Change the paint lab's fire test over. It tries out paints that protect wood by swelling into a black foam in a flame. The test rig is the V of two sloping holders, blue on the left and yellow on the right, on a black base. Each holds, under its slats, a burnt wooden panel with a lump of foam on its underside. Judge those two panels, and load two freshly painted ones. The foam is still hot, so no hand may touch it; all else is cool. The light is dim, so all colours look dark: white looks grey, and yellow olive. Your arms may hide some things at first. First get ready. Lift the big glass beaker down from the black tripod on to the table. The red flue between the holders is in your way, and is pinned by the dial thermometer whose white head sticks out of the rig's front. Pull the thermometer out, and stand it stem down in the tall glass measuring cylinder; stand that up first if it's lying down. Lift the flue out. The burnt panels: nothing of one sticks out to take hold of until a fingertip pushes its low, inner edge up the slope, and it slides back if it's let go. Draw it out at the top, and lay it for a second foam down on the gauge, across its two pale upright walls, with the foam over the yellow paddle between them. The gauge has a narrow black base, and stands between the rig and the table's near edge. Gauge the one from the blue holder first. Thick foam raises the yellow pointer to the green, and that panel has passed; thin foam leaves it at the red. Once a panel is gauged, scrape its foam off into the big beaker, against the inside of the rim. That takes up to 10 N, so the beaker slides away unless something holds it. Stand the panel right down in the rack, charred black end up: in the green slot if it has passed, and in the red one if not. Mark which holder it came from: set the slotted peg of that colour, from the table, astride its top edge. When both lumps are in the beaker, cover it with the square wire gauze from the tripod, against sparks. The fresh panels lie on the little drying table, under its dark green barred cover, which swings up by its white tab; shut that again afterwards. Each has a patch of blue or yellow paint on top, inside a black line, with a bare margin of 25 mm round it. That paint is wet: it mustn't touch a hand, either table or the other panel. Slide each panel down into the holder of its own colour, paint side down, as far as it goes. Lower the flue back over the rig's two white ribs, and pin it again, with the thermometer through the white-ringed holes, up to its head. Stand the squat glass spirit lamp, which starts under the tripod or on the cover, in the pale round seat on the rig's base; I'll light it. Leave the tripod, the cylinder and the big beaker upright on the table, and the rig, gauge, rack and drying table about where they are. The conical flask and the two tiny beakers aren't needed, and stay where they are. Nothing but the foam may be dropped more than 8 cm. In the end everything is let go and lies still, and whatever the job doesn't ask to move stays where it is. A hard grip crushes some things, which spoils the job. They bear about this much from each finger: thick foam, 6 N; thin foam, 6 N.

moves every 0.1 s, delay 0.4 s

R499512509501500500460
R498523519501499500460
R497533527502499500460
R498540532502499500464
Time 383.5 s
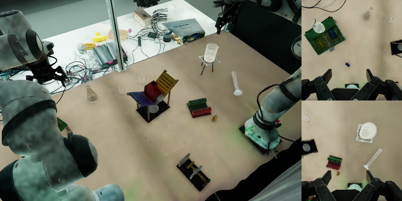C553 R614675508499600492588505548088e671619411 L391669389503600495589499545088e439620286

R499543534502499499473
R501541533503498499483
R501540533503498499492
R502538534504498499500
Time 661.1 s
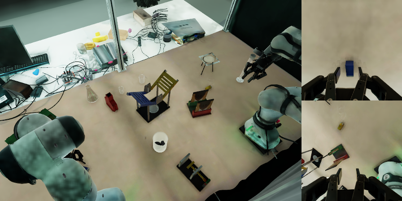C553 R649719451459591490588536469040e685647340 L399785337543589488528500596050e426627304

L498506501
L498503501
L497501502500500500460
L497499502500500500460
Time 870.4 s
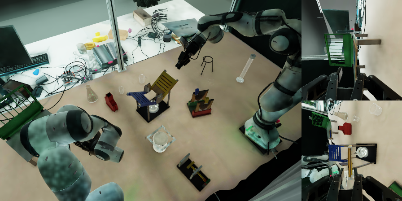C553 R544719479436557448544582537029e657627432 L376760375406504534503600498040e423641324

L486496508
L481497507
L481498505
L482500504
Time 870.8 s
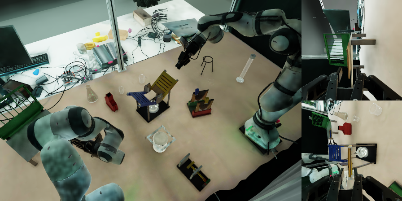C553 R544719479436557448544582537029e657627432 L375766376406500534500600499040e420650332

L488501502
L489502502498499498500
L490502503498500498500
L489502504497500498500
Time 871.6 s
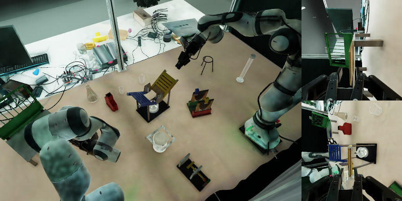C553 R544719479436557448544582537029e657627432 L368764379406497534497600502040e418650331

L496501501498500498500
L497501500498500498500
L498501500498500497500
L498501500498500497500
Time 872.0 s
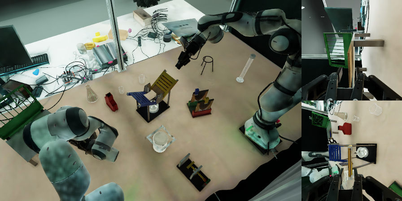C553 R544719479436557448544582537029e657627432 L366764380406497534498600502040e417650331

L498500500498500498500
L498498500
L500498499499500499460
L501499499499500499460
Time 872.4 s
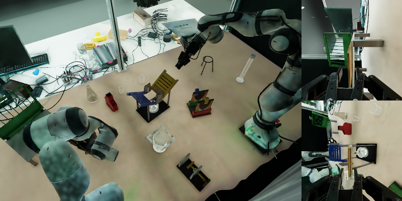C553 R544719479436557448544582537029e657627432 L366765380406498534498600502040e417650330

L502499499500500500463
L503499498500500500474
L503500498500500500484
L502500498500500500495
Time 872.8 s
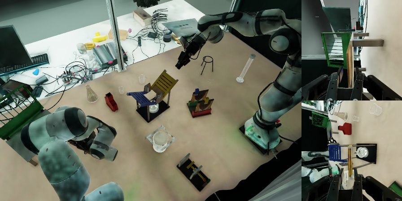C553 R544719479436557448544582537029e657627432 L365765380406500533500600500032e417649329

L501500498500500500495
L501500498500500500495
hold
hold
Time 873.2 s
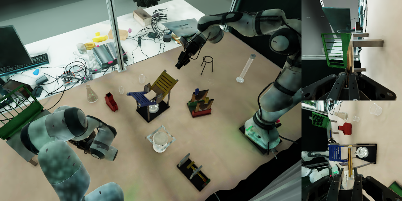C553 R544719479436557448544582537029e657627432 L365765380406500534500600500006e417649329

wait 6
L506478495
L512457491
L518442490501499498495
L522435491501499495495
L525444497501498487495
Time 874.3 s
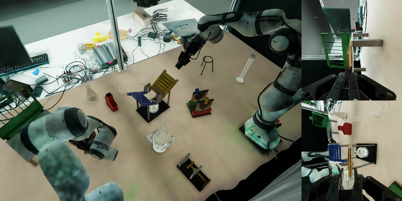C553 R544719479436557448544582537029e657627432 L366765380406500534500600500006e417647328

L525454500502497482495
L525462503503497478495
L525467504504497477495
L525470505504496476495
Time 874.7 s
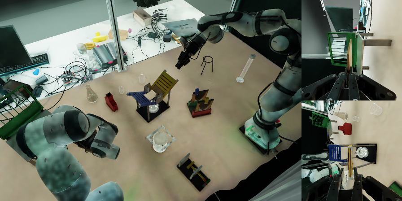C553 R544719479436557448544582537029e657627432 L371754378406504533504600501006e423637319

L526471506504496476495
L527472507504496475495
L528472509505496475495
L527473510505496475495
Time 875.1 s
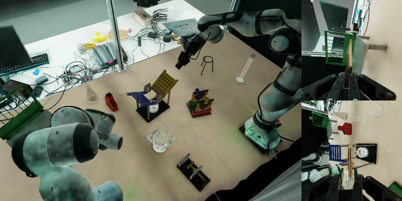C553 R544719479436557448544582537029e657627432 L379745379408525529527596503006e437624300

L526473511505496475495
L526473513506497474495
L528474514506497474495
L529474515506497474495
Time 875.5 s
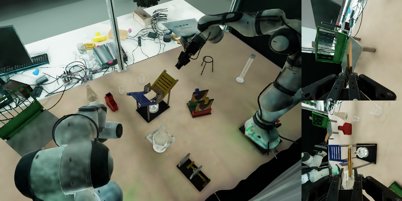C553 R544719479436557448544582537029e657627432 L387740379416547526550586507006e450620284

L530474516506497474495
L531475516506497474495
L531476516506498474495
L531476517506498474495
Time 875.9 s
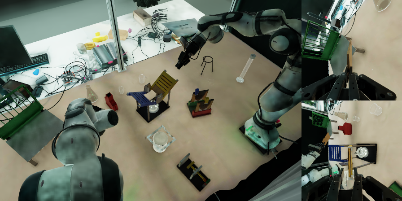C553 R544719479436557448544582537029e657627432 L395735381429567523570570513006e456619273

L531476518506498473495
L530476518505498473495
L530476517504497473495
L530476516503497474495
